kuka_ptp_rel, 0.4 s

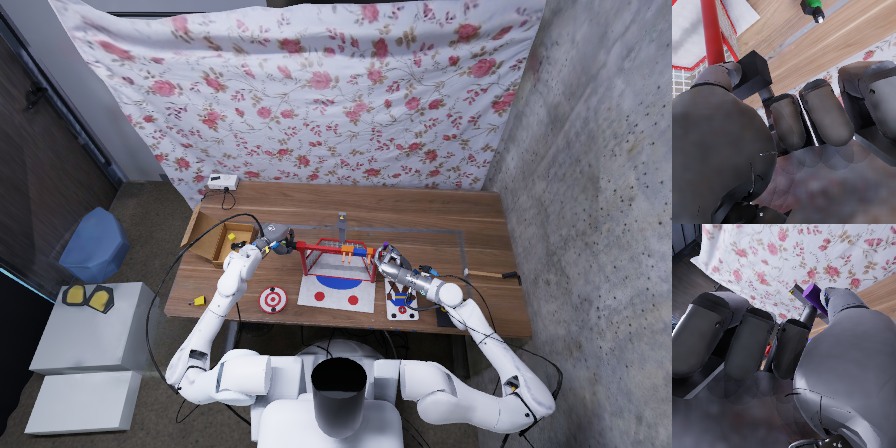R joints -88 -68 14 -128 -137 -6 -28, 490 -162 302, 98 17 6, 17 -98 -6, 10, tips -35 -152 231, -37 -171 232, -13 -139 139, 5 -144 129, 24 -149 124. L joints 58 48 1 -130 39 10 -44, 527 187 238, 13 -22 -97, 99 7 12, 18, tips -53 154 222, -53 181 224, -25 148 130, -6 152 122, 13 163 111. Camera -184 -19 1426, 56 3 -82, 3 -100 -1

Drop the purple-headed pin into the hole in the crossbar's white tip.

R: PTP_REL {A1 -0.09, A2 -0.87, A3 1.46, A4 -1.57, A5 -0.73, A6 4.69, A7 -0.05}
R: GRIP(0.0)
L: GRIP(0.0)
